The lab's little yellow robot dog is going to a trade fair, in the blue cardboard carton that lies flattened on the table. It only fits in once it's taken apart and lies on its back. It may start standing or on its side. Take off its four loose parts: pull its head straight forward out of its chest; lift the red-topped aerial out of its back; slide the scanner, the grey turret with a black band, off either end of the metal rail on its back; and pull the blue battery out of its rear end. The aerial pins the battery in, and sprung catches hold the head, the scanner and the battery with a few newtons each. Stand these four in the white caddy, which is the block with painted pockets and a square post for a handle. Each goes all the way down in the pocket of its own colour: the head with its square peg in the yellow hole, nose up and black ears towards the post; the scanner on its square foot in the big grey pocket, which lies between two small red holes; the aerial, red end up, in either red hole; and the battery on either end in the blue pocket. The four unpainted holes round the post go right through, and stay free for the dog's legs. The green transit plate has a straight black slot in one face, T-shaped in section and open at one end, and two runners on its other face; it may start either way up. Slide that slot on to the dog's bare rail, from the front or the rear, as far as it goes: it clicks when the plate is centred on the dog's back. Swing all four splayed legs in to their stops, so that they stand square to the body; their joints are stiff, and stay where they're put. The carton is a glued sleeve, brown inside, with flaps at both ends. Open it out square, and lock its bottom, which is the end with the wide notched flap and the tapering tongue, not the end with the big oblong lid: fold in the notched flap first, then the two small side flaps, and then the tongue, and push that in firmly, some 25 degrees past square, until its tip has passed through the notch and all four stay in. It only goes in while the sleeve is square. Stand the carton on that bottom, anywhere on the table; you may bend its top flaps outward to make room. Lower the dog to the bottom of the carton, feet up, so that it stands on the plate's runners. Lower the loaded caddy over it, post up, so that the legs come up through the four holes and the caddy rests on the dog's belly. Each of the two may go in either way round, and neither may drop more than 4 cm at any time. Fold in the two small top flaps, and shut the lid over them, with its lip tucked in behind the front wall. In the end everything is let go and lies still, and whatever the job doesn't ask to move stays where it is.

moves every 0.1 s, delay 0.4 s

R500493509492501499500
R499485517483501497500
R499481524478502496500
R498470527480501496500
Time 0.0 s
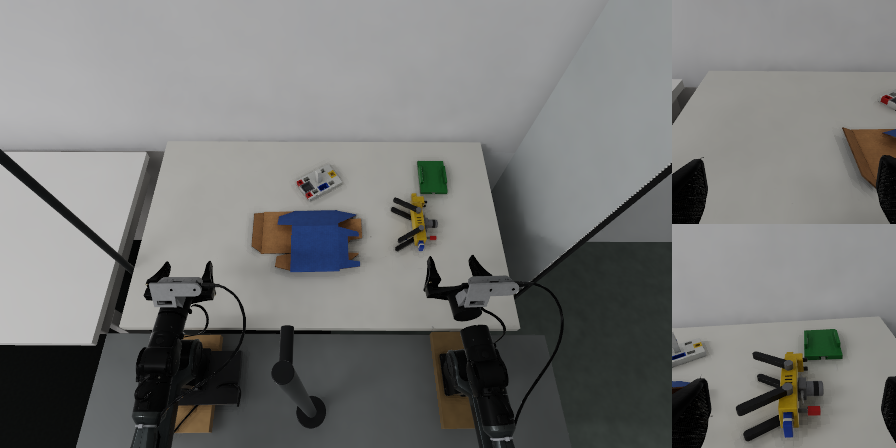C561 R565706339491515599599508508094 L417714339501525597600498500094

R498474531481501496500
R499480533481501496500
R499485535481501496500
R499488537482500496500
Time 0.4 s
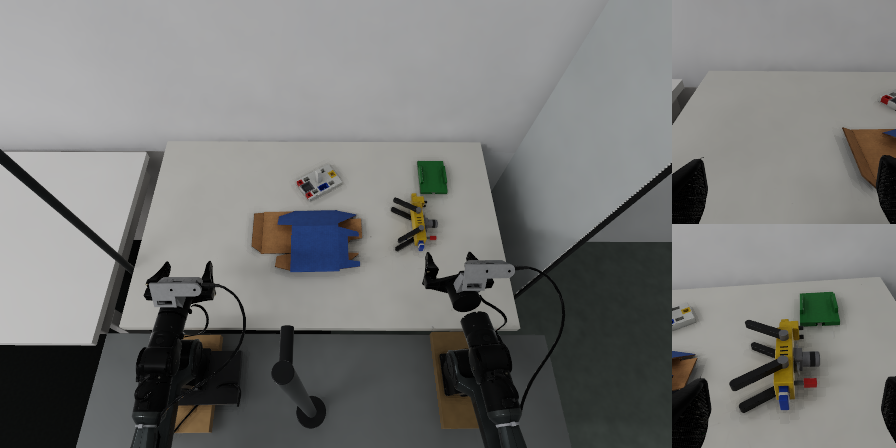C561 R565709344493537592600508505094 L417714339501525597600498500094

R499493539482500496500
R499496540481500496500
R499501540481500498500
R499506539480500498500
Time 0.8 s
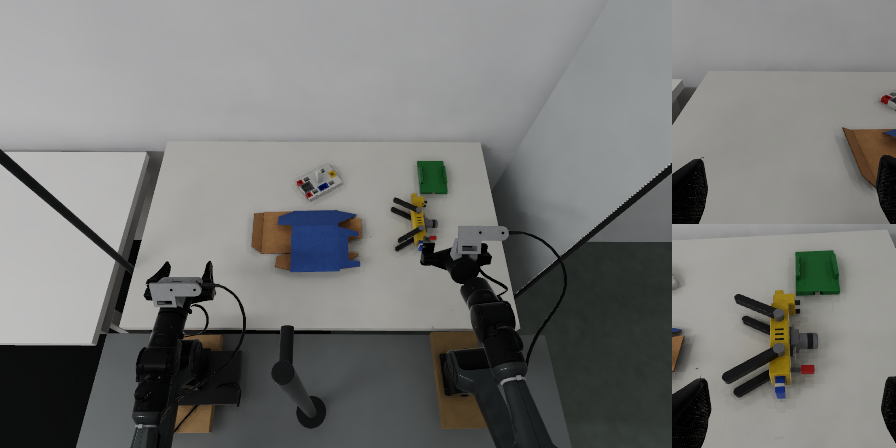C561 R564709353495561579600505502094 L417714339501525597600498500094

R499497527489500499500
R499500526489500499500
R500504527488499499500
R500501524490499499500
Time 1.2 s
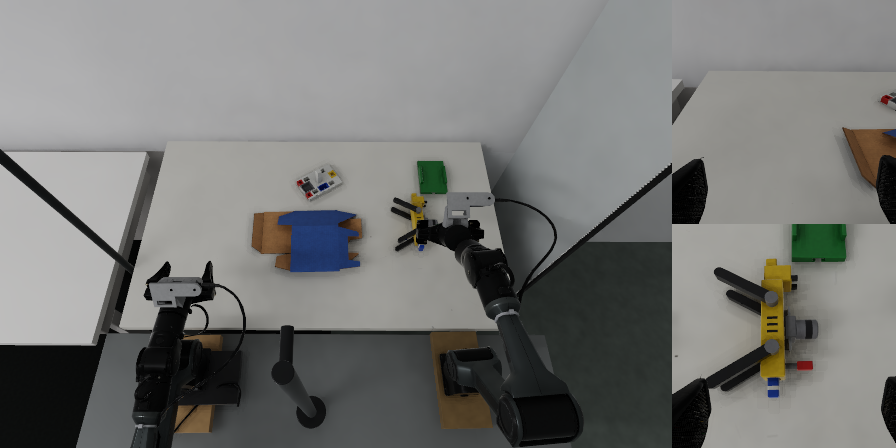C561 R564715364498581559600501501094 L417714339501525597600498500094

R500502521490499499500
R500500518491500500500
R500500517492500500500
R500497514493499500500
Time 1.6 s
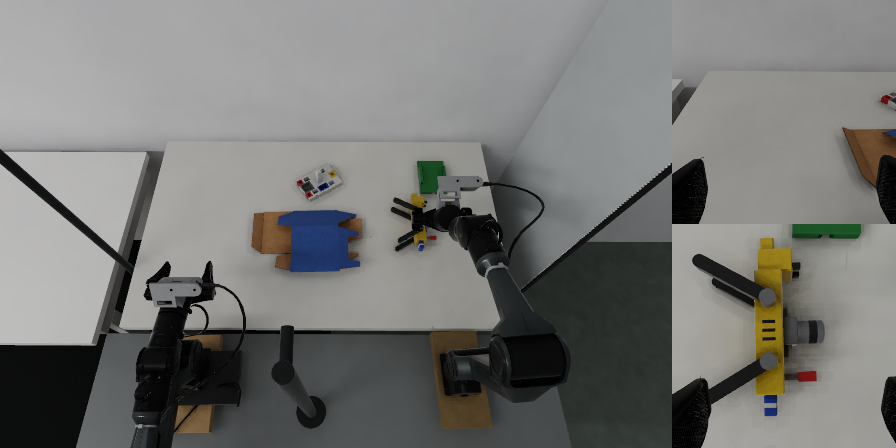C561 R563722373500590543600500502094 L417714339501525597600498500094

R500490509496499500500
R500488506497499500500
R500487503497499500500
R500487502497499500500
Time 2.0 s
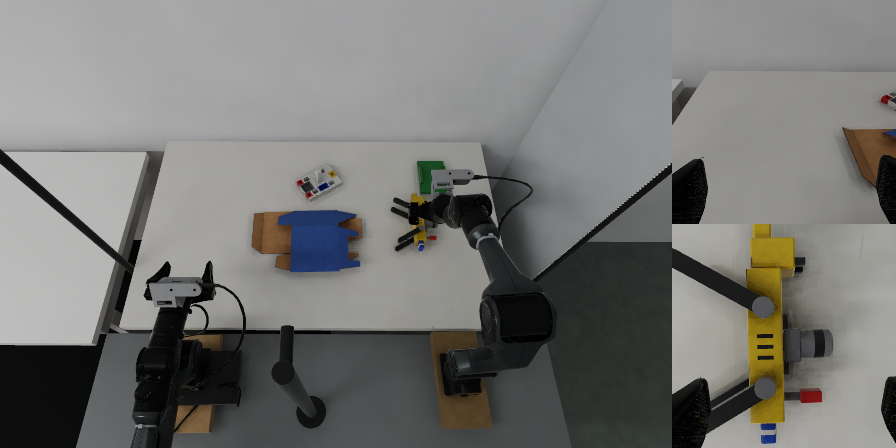C561 R563729378500595530600499502094 L417714339501525597600498500094

R500486501497499501500
R500486500497499501500
R500485500497499500500
R500485500497499500500
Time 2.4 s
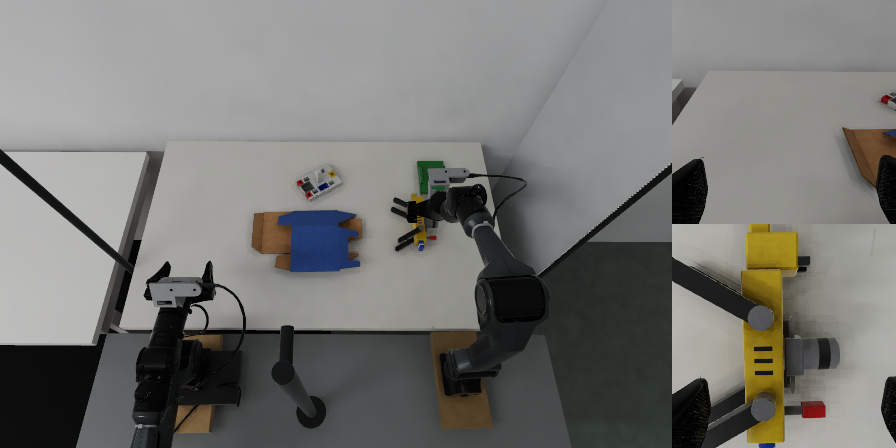C561 R563734380501597523600499503094 L417714339501525597600498500094

R500482500
R500479500
R500477499
R500476499
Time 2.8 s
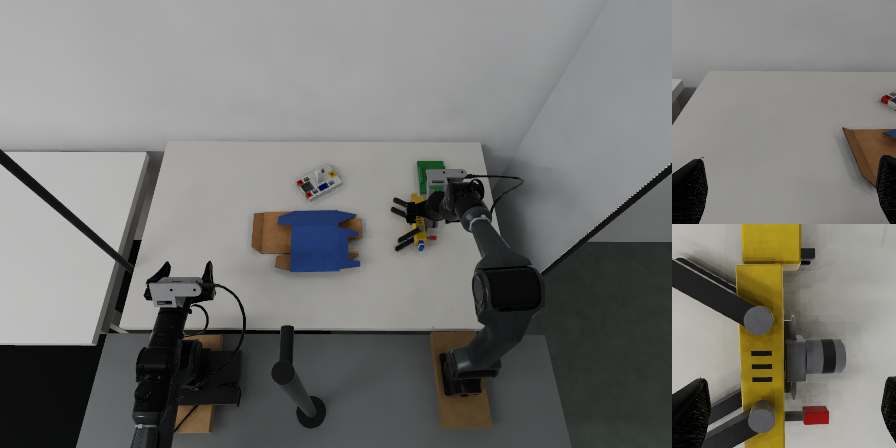C561 R563737380500598518600499503094 L417714339501525597600498500094

R500476499
R500476499
R500480498
R500485498
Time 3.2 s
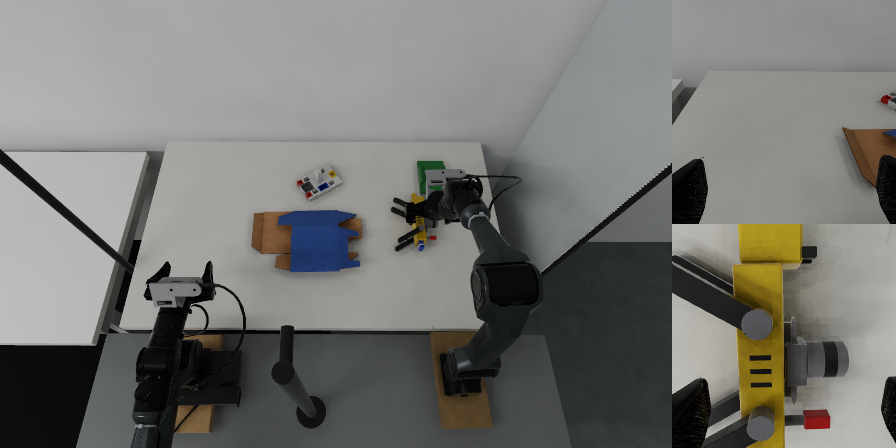C561 R563738381500599516600499503094 L417714339501525597600498500094

R500492498
R500497499
hold
hold
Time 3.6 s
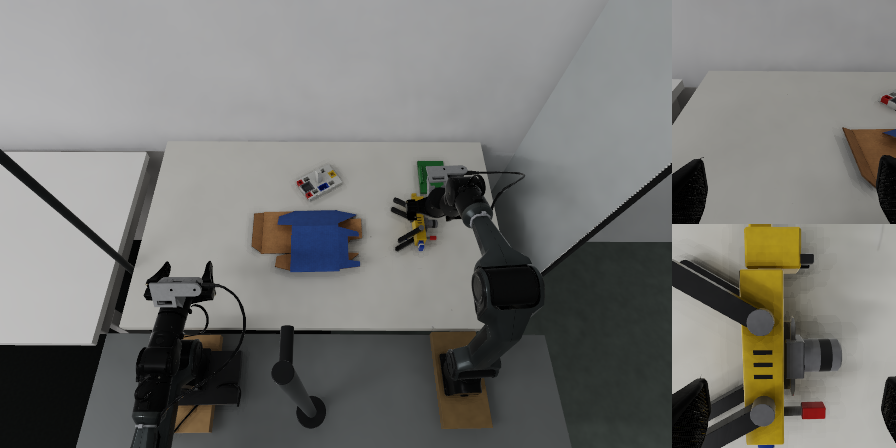C561 R563733381500599517600499504094 L417714339501525597600498500094

hold
R500512502
R500522504499500500500
R500529505
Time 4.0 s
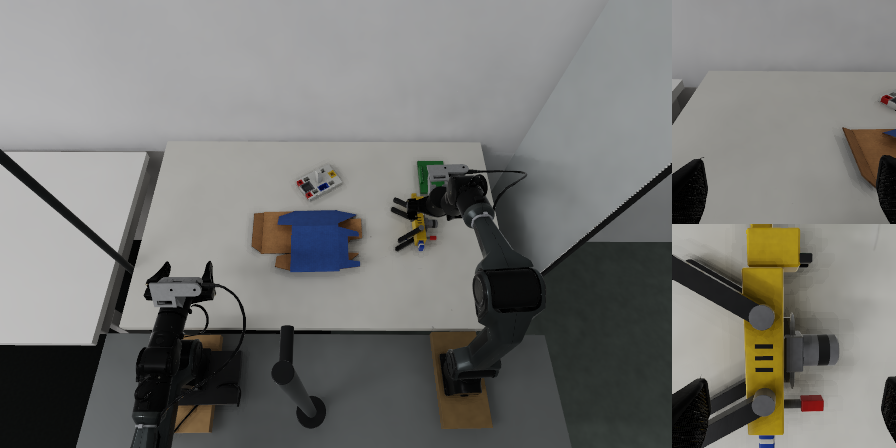C561 R563732380500599517600499504094 L417714339501525597600498500094

R500531505
R500526504
R500521504
R499518503
R499517503
R499517502
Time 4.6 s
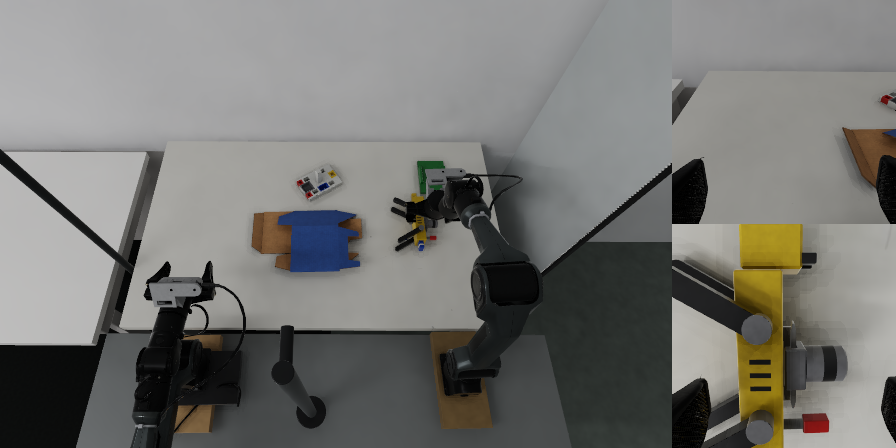C561 R563738382500599516600500504094 L417714339501525597600498500094

R499516503
R499515504500500501500
R498514505501500501500
R499511504
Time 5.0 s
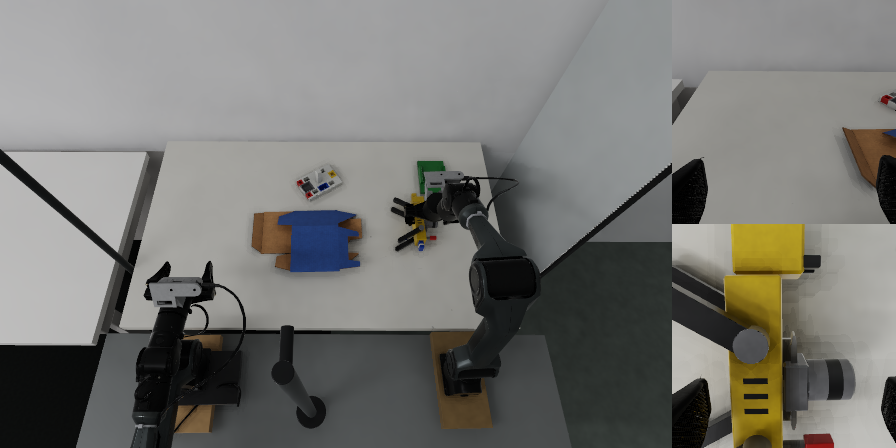C561 R563742383500599517600500504094 L417714339501525597600498500094

R500509502
R500507500
R500507500
R500507500
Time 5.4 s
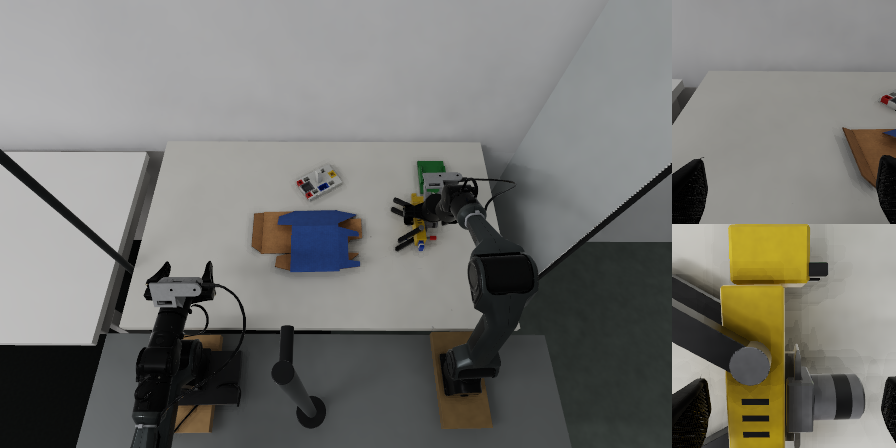C561 R563745384499598517600500504094 L417714339501525597600498500094

R500506500
R500505500
R500503500
hold
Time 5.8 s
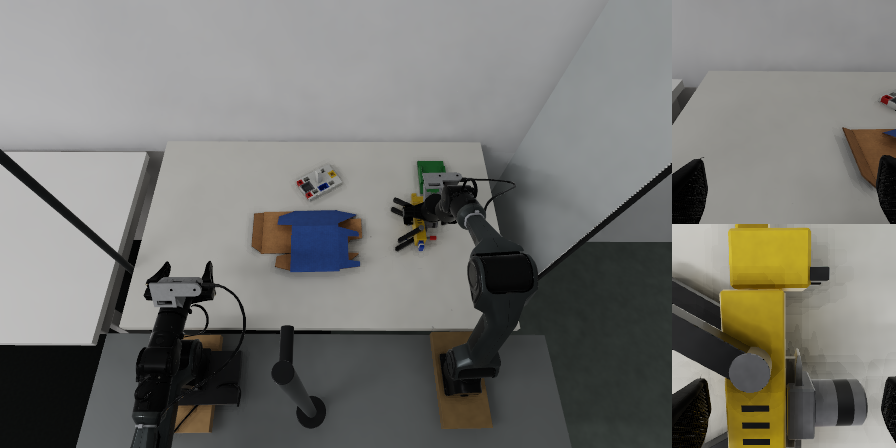C561 R563745384499598518600500504094 L417714339501525597600498500094

hold
hold
hold
R500500499500499499460
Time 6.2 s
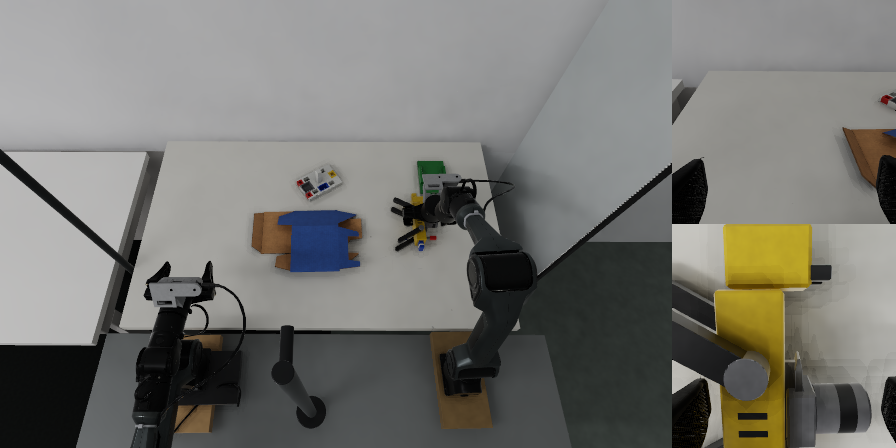C561 R563747384499598517600500503094 L417714339501525597600498500094

R500500499500499499460
R500500499500500499467
R499500500500500500482
R500500500500500500482 L500489502502501503500
R500500500500500500482 L501478505505502506500
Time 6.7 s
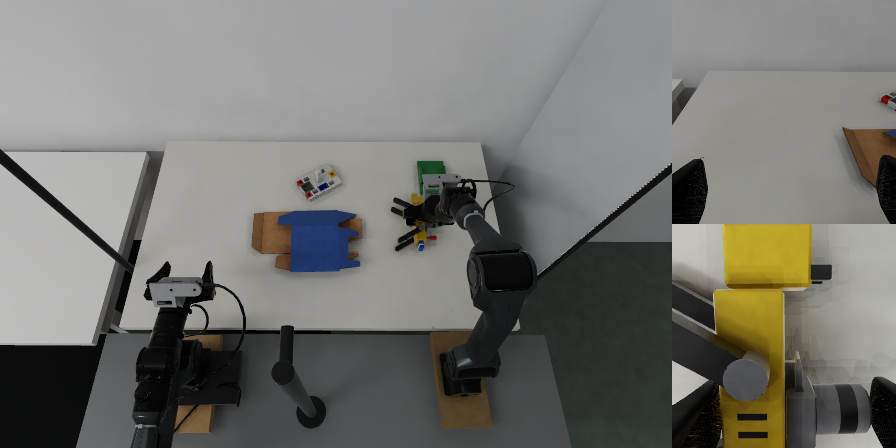C561 R563747384499598517600500503072 L417714339501525597600498500094

R495486502503498500490 L502462508509503510500
R491471505505497500490 L504450510514504514500
R480459496506496500490 L506444511516505517500
R472449488507495500490 L508443510517506518500
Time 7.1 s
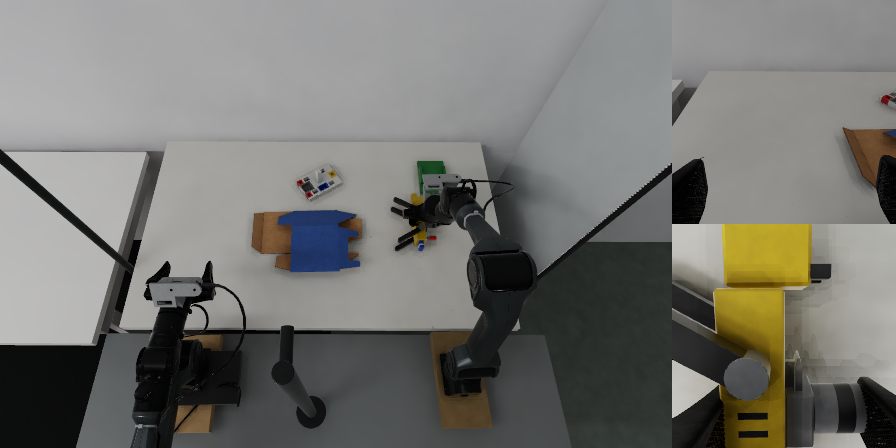C561 R563747384499598517600500503065 L417713339500524597600499500094

R465449486512494500490 L512443509516507518500
R462454487516495500490 L515445509516508517500
R464463489519495501490 L517447508516508517500
R468466494522496502490 L518448506516507516500
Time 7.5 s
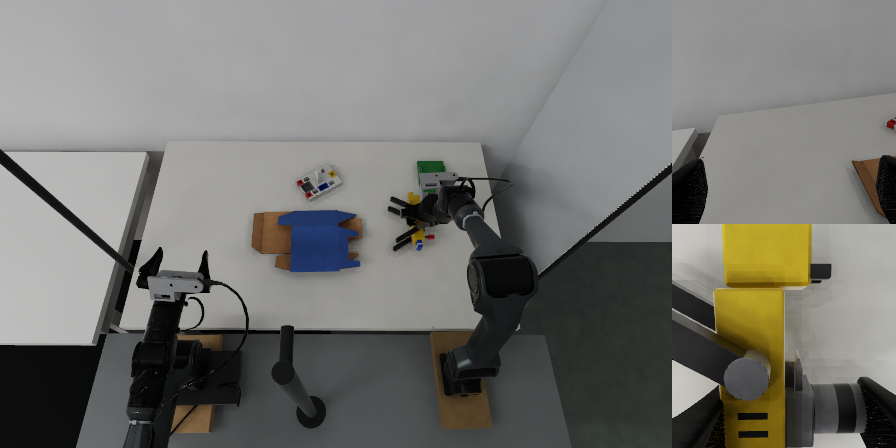C561 R560742383499598519600500507065 L418700342501512599599514497094

R478472502519497502490 L514461504512505512500
R480471505521496503490 L514461503512505512500
R478468505523495504490 L516459504513505513500
R483472506519496504490 L513468503510504510500
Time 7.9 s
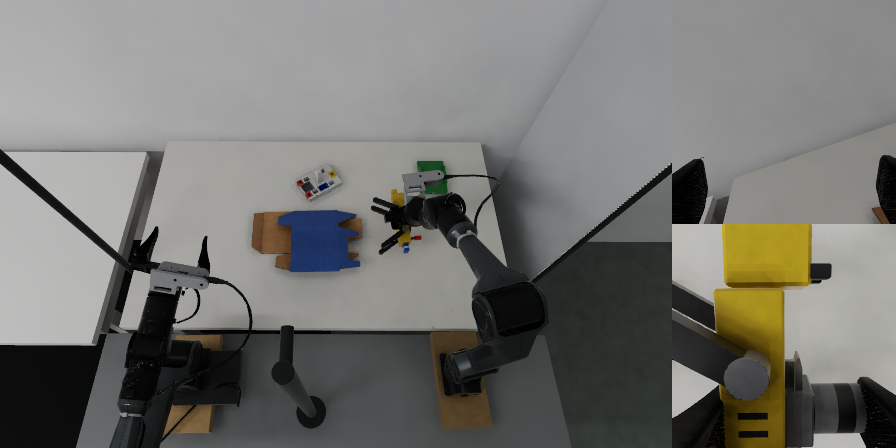C561 R547731376497595531599498515065 L422684344508497600594534493094

R482469508520495505490 L520469501510508509500
R481467508521493506490 L528470499510512509500
R482468508520494505490 L527473498509511508500
R478463508522492507490 L523468499512509510500
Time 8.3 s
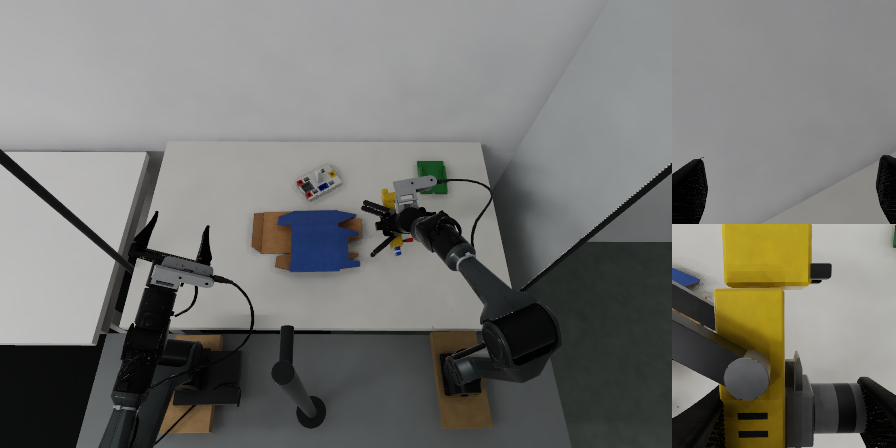C561 R541726373495589546598496519065 L426673346515486598587548494094

R474459507523490508490 L520464501513506512500
R469452505525488510490 L525462500515508514500
R466448504526486512490 L530463497515510515500
R464444501526485513490 L533467495514512515500
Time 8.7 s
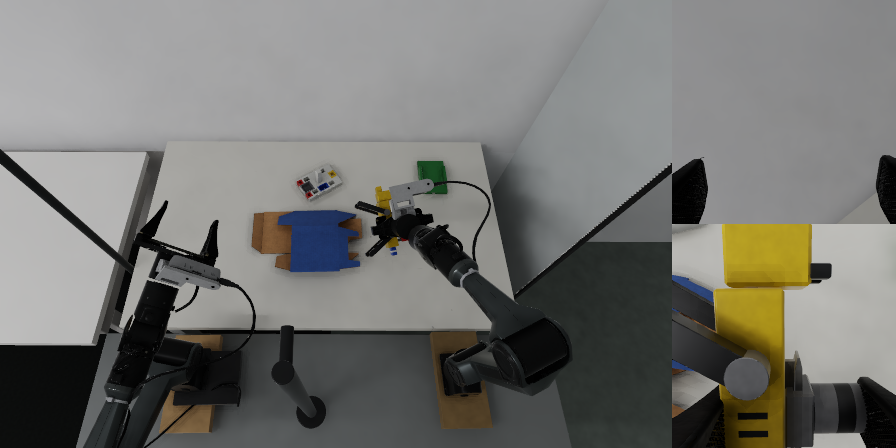C561 R538722372490581558597495524065 L433665345527478594580559490094

R462441499525484514490 L533470494513513514500
R462440495523483515490 L532475494512513513500
R462439492522483515490 L531478493511513512500
R469449493517486513490 L521485496507510507500
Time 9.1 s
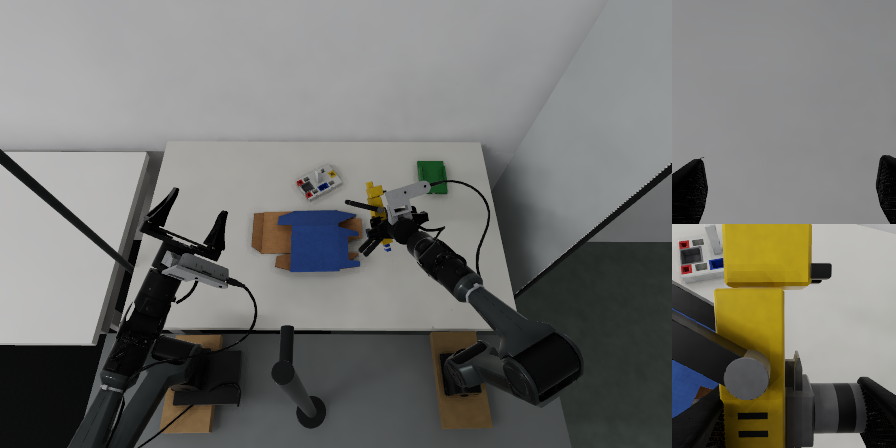C561 R531714372478567571594495534065 L441654345540470587568573494094

R471448491516486513490 L518487497505509506500
R470446489515485514490 L518487498505508506500
R473448489513486513490 L514488499504506504500
R473445486513486514490 L514489499504506504500
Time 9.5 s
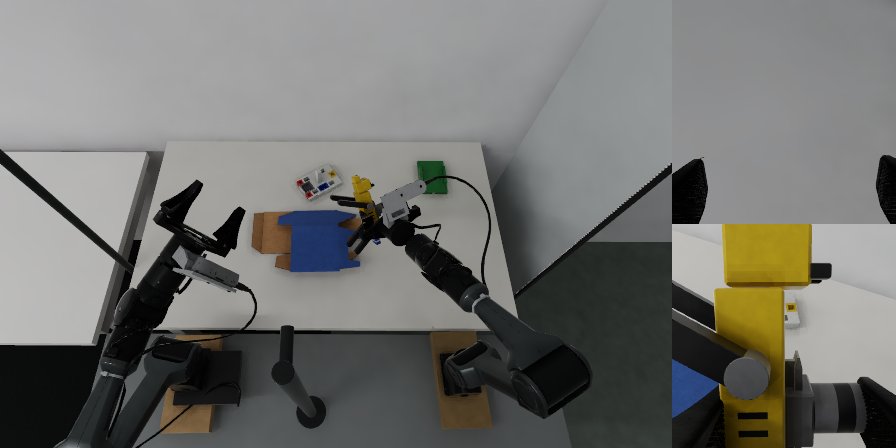C561 R523703370461550577588496546065 L453647342558466574552585498094

R474442485513486514490 L514490500504506504500
R477443486512487514490 L513490500503506504500
R478441484512486515490 L513491500504506504500
R479440481512485514490 L513492500504506504500
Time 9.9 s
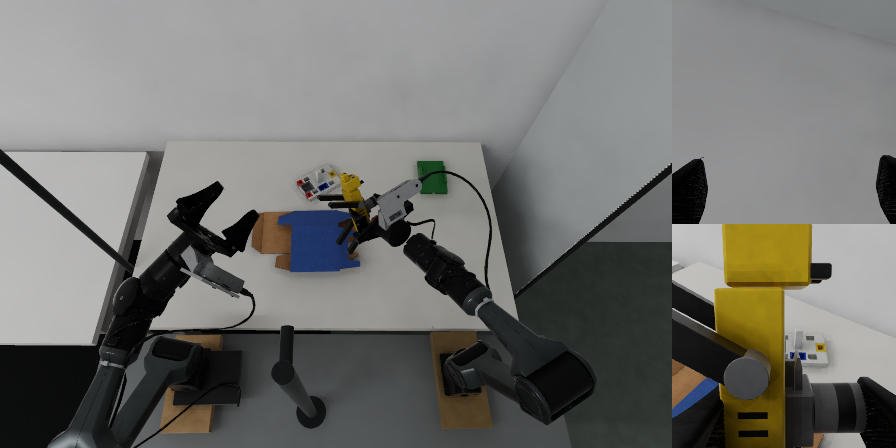C561 R516694367448538577582496557065 L460644339571468563541591500094

R481441481511486514490 L512492501503506503500
R483439478510486514490 L511493501503505503500
R485439477509486514490 L510493501503505503500
R486440477509486513490 L510493501503505503500
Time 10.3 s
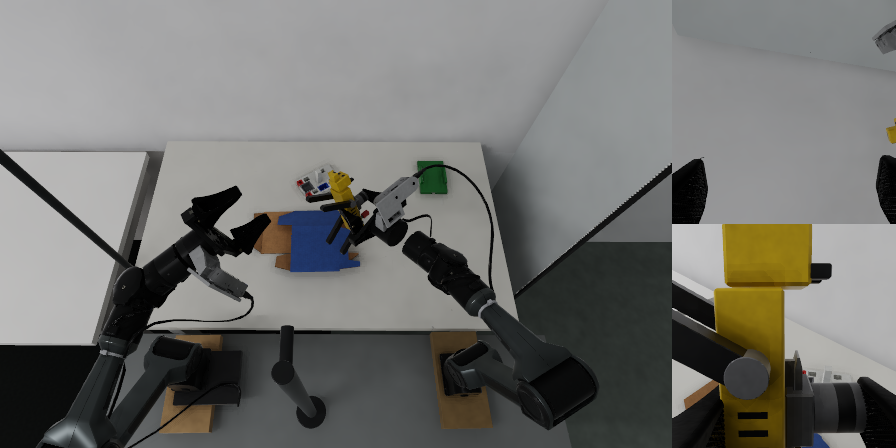C561 R510684363436526572574495567065 L467643336581472551531595504094

R488441475508486513490 L508494501502504503500
R490442474508486512490 L506495501501503502500
R492442474507486512490 L505496502501502501500
R495454483504490511490 L501493506
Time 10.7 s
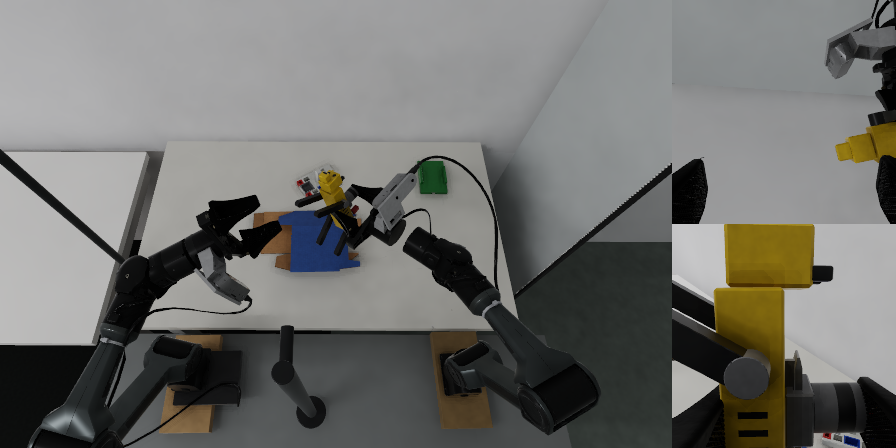C561 R504671357424514563563492577065 L473644332590478539520598508094

R495456482502490510490 L498490510498497495500
R496457482501490509490 L495487514497495493500
R496456481501490509490 L494486515496494492500
R497459484500491509490 L494486516496493492500
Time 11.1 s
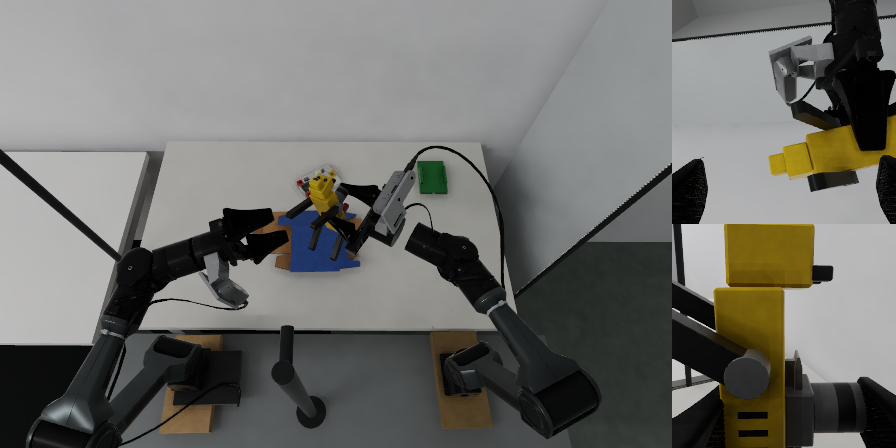C561 R499659348414504551550486586065 L477646328595486528511599513094

R496465488499493509490 L494486517496492492500
R496469493497495509490 L494487515496493492500
R496472497496496508490 L495489513496494494500
R496473500495497508490 L496493509498496496500
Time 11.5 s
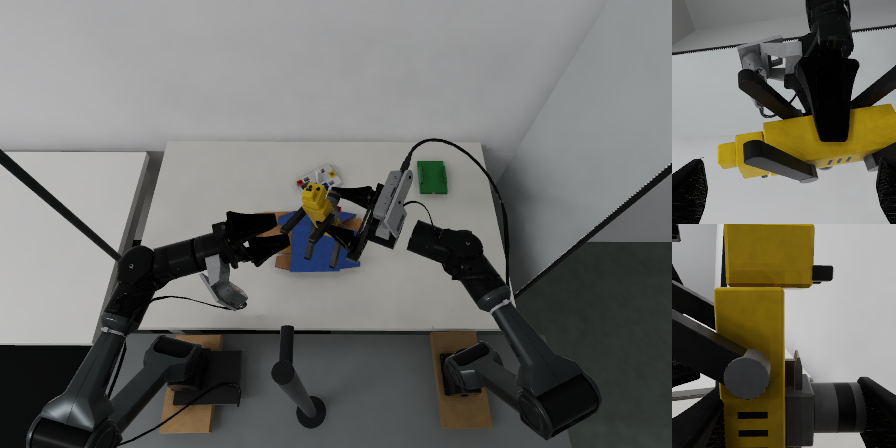C561 R496651340408501538538482591065 L478647327596487525510599513094

R496475502495498508490 L498497504499498498500
R497477505494499509490
R497479512493501509490
R496480518493503509490
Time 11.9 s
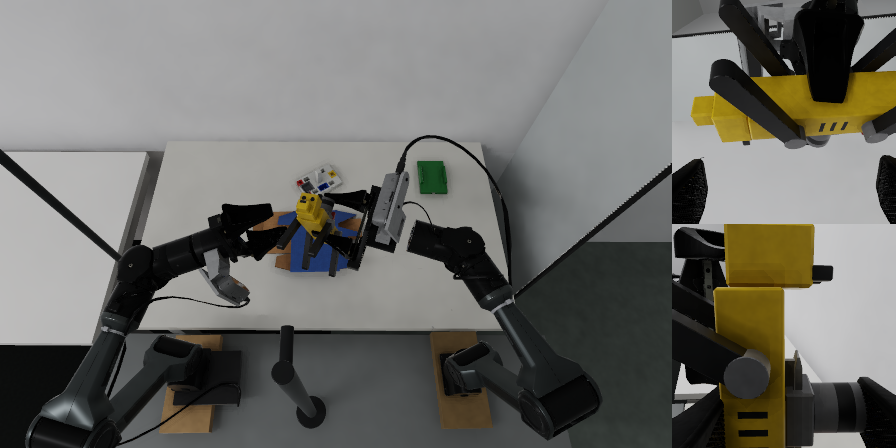C561 R494647334405500530529478593065 L477644330594483530514598512094

R496480522493505509490
R497481521493505509490
R500481521493506509490
R501480520493506509490
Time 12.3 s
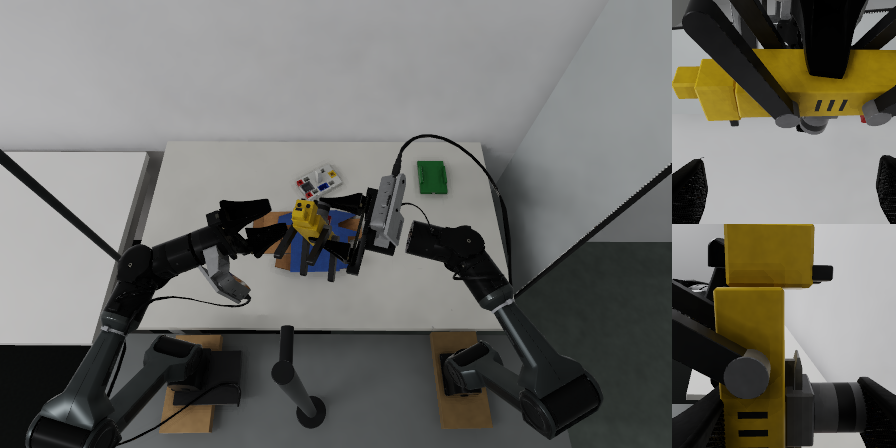C561 R493646331403500526525477594065 L477643331593482531516598511094

R502480519493505509490
R502480519493505509490
R502480519493505509490
R503483517493504509490
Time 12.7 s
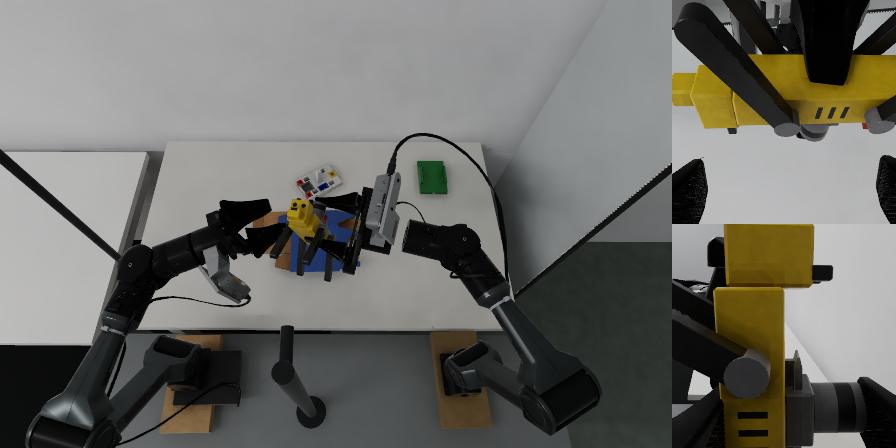C561 R491646331403501525525477594065 L477643331593482531516598511094

R503486511495503507490
R502490505497501505490
R502494502
R501498499
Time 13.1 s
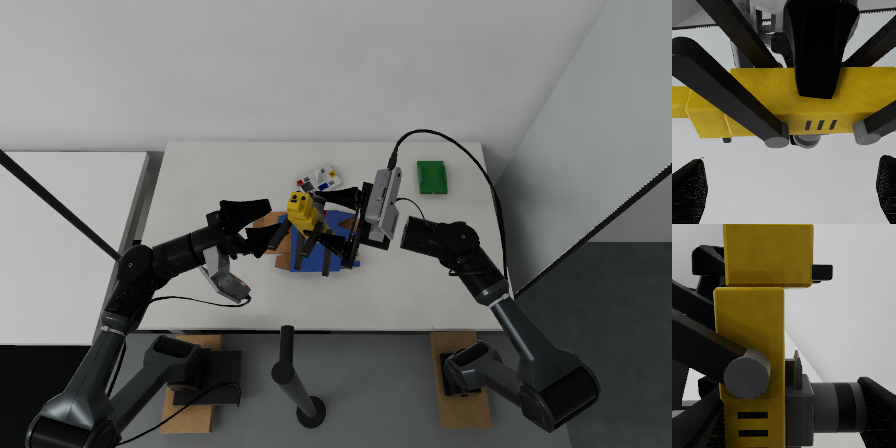C561 R491644334404499528528480594065 L477643331593482531515598511094

hold
R500501498
R499501498
hold
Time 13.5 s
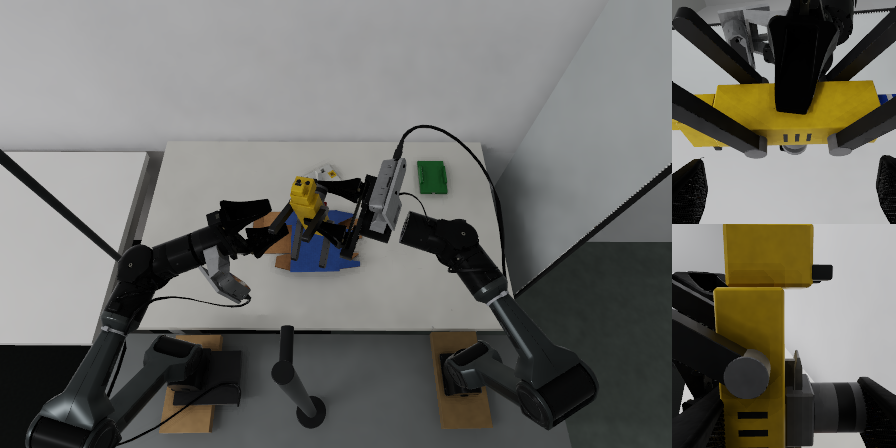C561 R491641336405495531531485594065 L477644331593482531515598511094

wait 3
L509498505499500500500
L516498509
L518497514498499500500
L516496516
L513495514
L508494509
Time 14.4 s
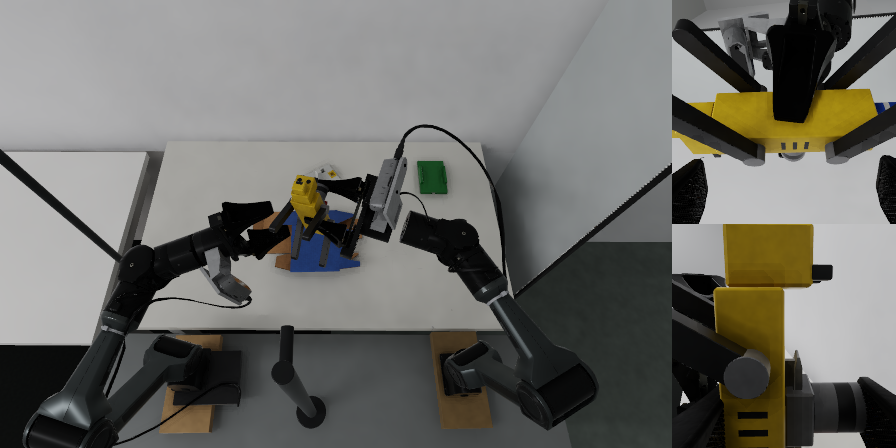C561 R492641337405494531531485594065 L478644330594482529515598511094

L505494508
L504493507501498499500
L503493505
L501493503
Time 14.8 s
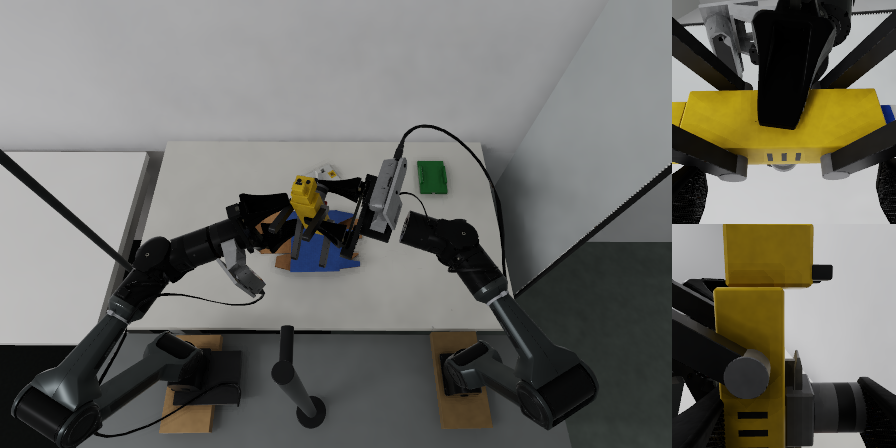C561 R492641336405494531531485594065 L483644334594484531514599509094

L500494501
L500493499
L500493498
L499493496
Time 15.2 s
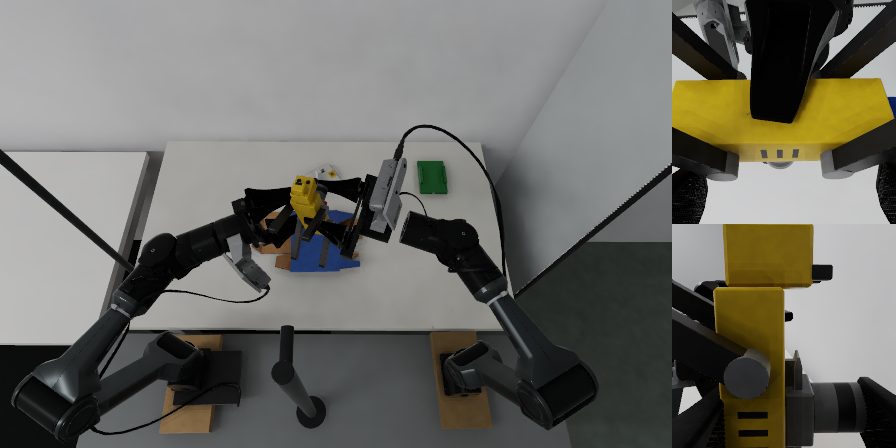C561 R492641336405494531531485594065 L485645337593484533514599508094

L498496493
L498498491
L497498491
L497498492
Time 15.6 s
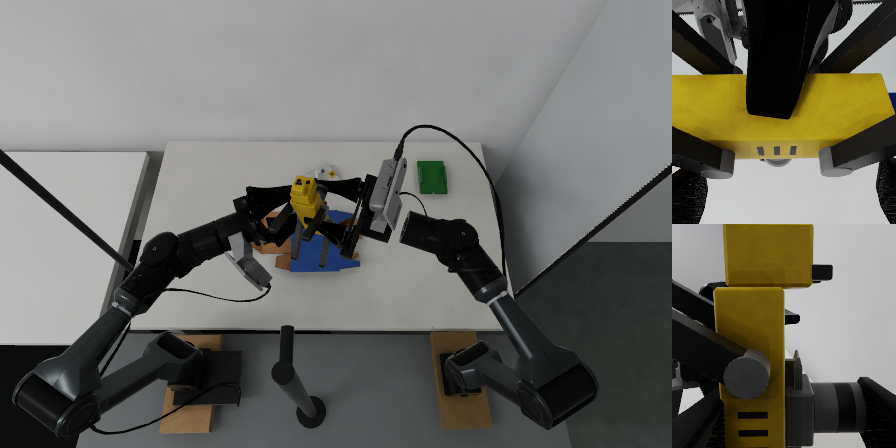C561 R492641336405494531531485594065 L485644337593484534514599508094

L497499495
L498499495
L498500496
L498500496
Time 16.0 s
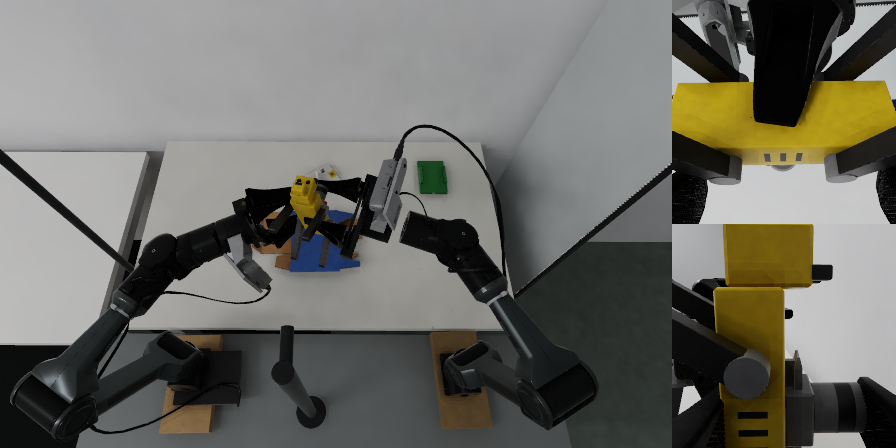C561 R492641336405494531531485594065 L485644336593484533514599508094

L499500497
hold
hold
hold
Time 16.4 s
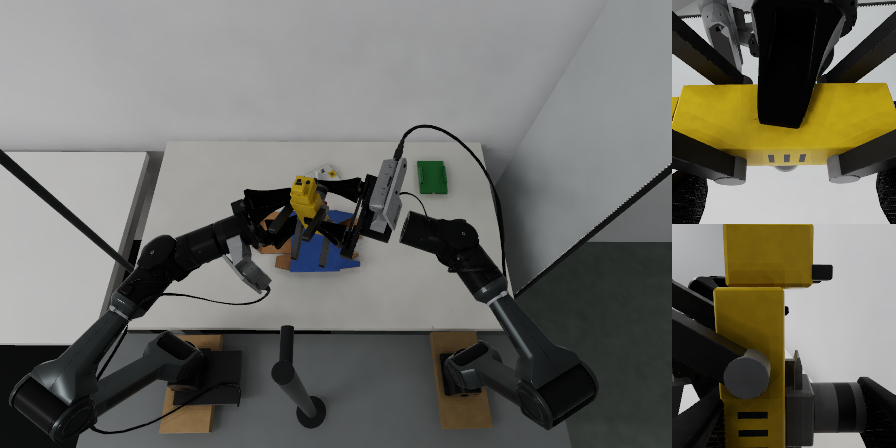C561 R491641336405494531531485594065 L485644336593483534515599509094

L500501500500500500461
L500500500500500500461
L500501500500500500476
L502501497500502500485
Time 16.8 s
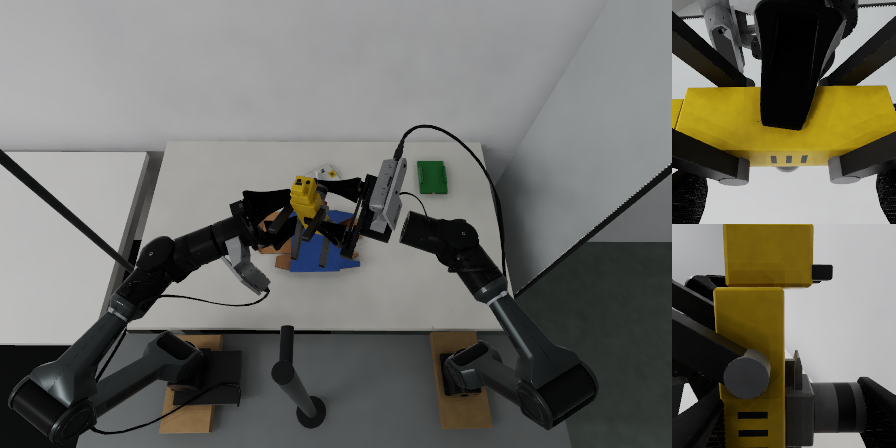C561 R491641336405494531531485594065 L485643335593483533515599509094

L502501497500502500485
L502501497500502500485
L502501497500502500522
L502500497500502500522
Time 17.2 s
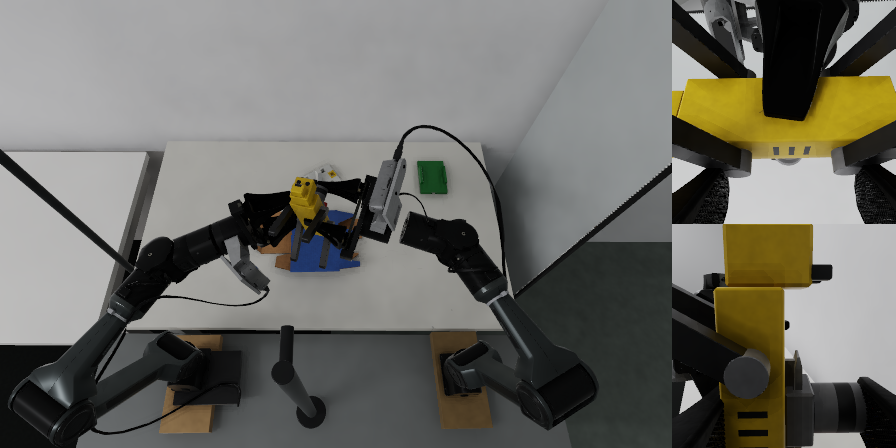C561 R491641336405495530531484594065 L484643336592483535515599509070

L502500498500501500515
L499500504
L498500505
L499500505
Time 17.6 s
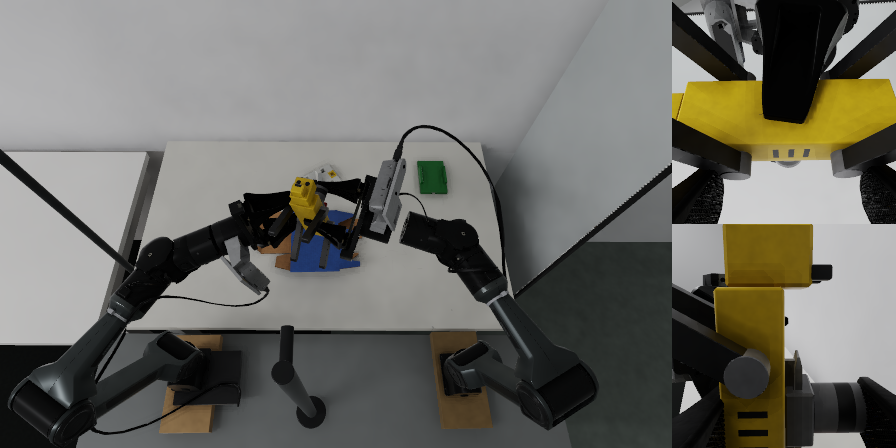C561 R491641336405495530530484594065 L484643335593483533515598509083

L499500505
L497501502500502501500
L495502498501506501500
L497501491502509501500
L501499486502510501500
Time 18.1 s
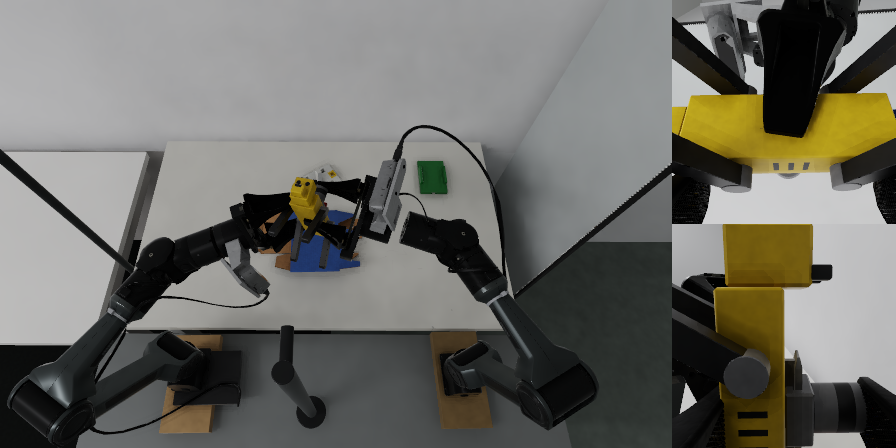C561 R491641336405495530530484594065 L485643334593483532515598509091

L502499487501508500500
L502499490500507500500
L502499490500507500500
R501500502 L503499488501508500500
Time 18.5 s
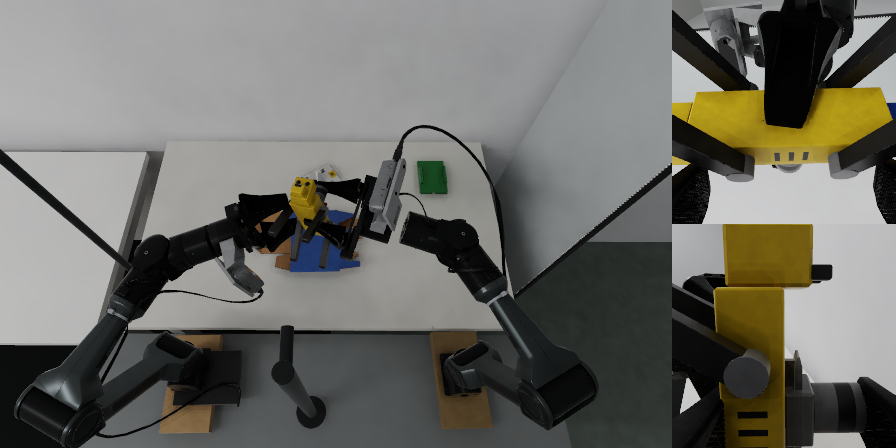C561 R491641336405495530530484594065 L483644333595483528514598510091

R501500502 L503499488501507499500
R502500503 L503499490500506499500
R502500504 L503499491500505499500
R502500504 L503499491500505499500
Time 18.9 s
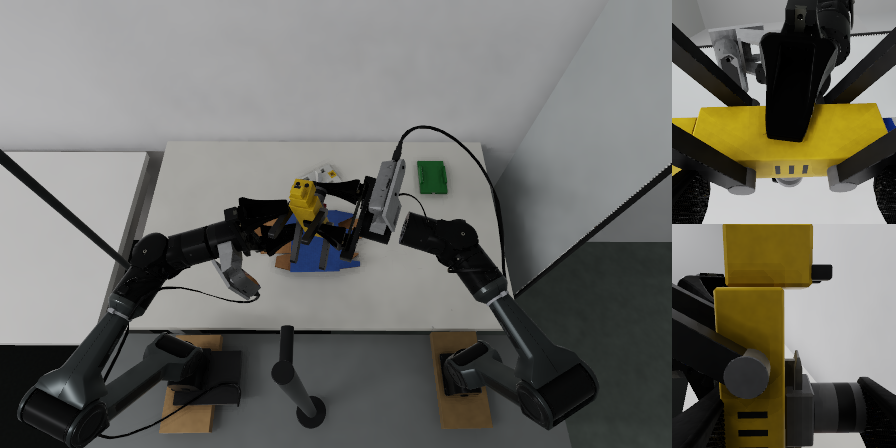C561 R491641335404495529529484594065 L483644330596484522514598510091

R501500504 L503499491500505499500
R501500504 L503499491500505499500
R501500504 L502499492500505500500
R501500503 L502499492500504500500
R501500503 L502499492500504500500
R501500504 L502500494500503500500
